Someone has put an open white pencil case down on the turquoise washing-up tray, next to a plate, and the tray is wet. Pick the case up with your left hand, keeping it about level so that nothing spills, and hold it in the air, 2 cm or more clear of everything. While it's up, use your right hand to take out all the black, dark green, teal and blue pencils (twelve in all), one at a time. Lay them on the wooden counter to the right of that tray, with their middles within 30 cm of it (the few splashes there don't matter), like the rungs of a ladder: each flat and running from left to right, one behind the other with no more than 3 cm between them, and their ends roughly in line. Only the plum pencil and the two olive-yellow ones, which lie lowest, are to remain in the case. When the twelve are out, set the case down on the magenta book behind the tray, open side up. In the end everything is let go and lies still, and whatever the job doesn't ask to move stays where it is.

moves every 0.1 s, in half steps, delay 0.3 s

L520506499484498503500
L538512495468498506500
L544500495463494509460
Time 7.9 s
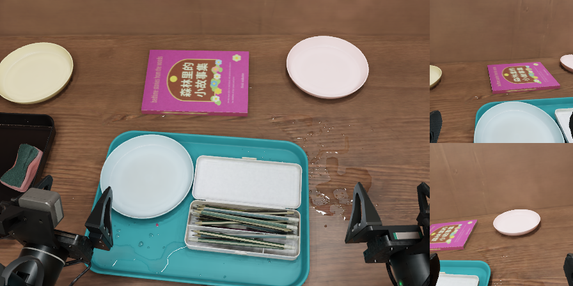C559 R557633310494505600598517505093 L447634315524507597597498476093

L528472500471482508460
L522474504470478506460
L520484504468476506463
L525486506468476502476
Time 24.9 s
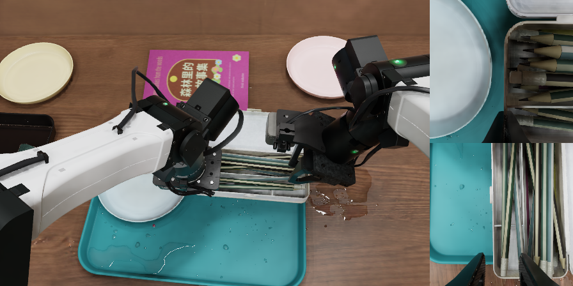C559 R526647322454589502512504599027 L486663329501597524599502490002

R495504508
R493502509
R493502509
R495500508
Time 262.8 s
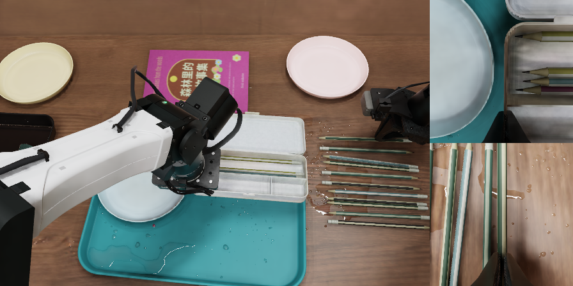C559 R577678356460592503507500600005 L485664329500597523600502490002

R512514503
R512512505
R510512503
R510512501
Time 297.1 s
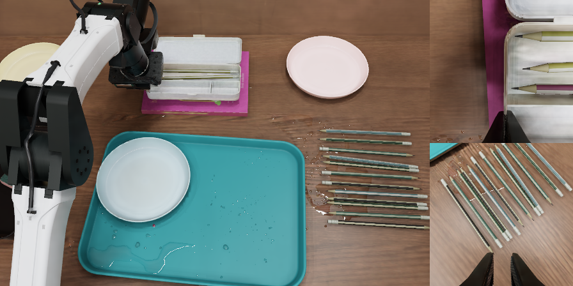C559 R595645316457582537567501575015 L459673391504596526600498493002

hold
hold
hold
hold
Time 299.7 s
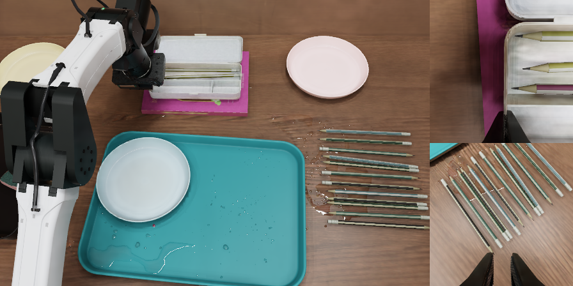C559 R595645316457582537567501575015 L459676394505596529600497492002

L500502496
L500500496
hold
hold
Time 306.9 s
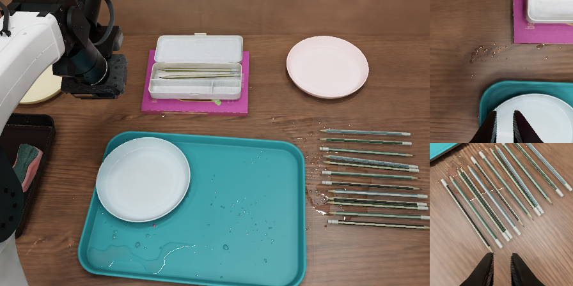C559 R595645316457582537567501575015 L449649367506596528600496493013

hold
hold
hold
hold
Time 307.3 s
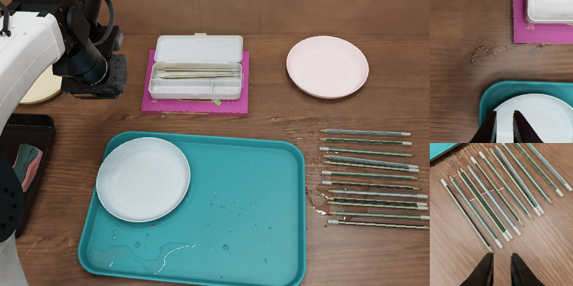C559 R595645316457582537567501575015 L449649367506596528600496493013

hold
hold
hold
hold
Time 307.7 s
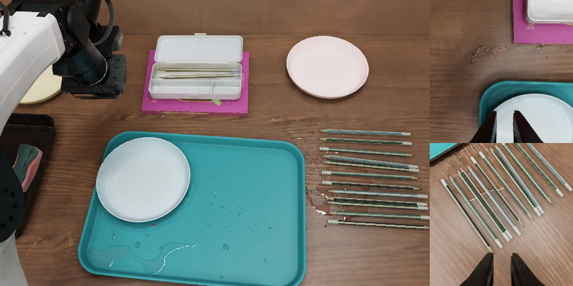C559 R595645316457582537567501575015 L449649367506596528600496493013

hold
hold
hold
hold
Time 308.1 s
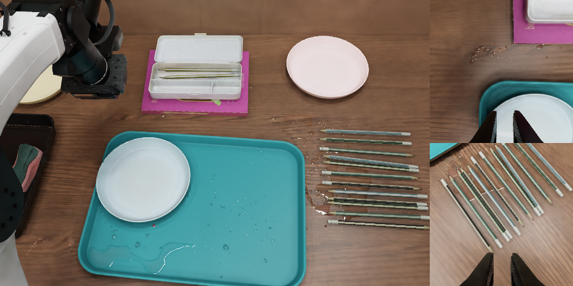C559 R595645316457582537567501575015 L449649367506596528600496493013

done
